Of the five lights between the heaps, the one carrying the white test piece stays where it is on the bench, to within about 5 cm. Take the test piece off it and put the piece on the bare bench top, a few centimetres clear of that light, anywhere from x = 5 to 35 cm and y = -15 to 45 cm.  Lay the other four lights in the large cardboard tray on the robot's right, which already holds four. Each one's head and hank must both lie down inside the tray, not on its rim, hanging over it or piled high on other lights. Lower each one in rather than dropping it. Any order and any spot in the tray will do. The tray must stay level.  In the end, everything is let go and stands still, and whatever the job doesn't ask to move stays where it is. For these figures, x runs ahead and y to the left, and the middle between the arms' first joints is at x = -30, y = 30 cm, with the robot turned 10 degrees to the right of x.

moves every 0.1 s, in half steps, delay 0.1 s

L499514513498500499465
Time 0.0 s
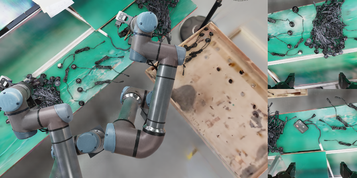C576 R494736388475587542417502445087 L372738311473587540415498448088

L498530527497500498465
L497554547493500496465
L495574565490500494490
L494598587486500489473
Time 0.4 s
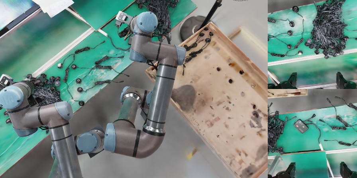C576 R494736388475587542417502445087 L372742315474589539415498448064

L493618604482500487489
L492638621477500484500
L490652632474498482500
L488662638470498480500
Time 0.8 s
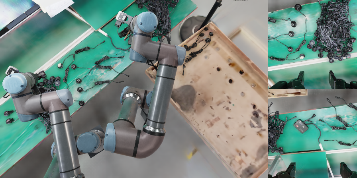C576 R494736388475587542417502445087 L371756328480593531414499448053

L488668643469498479500
L488668647467498477500
L488672650467498477500
L488674647467498477500
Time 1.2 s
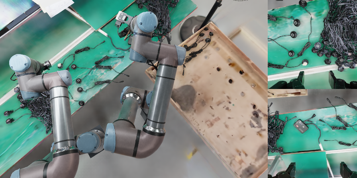C576 R494736388475587542417502445087 L369776345488598518415499448053

L489676645469498479500
L490678625472500481500
L490678609475500483500
L493666580481500489500
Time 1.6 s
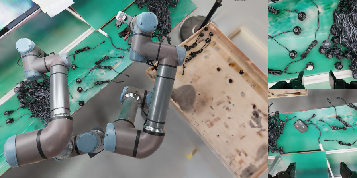C576 R494736388475587542417502445087 L368797362497600505415500448053

L494656560488500493500
L496632537493500496500
L497612524
L500578512
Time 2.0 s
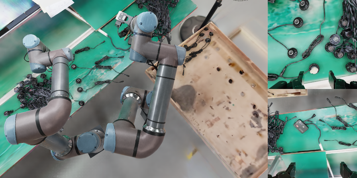C576 R494736388475587542417502445087 L367815368500600500415500448053

L500550504
L501528503
L500514500
L500508500
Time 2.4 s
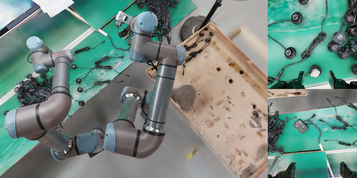C576 R494736388475587542417502445087 L367821369500600500415500448053

L500504500
hold
hold
hold
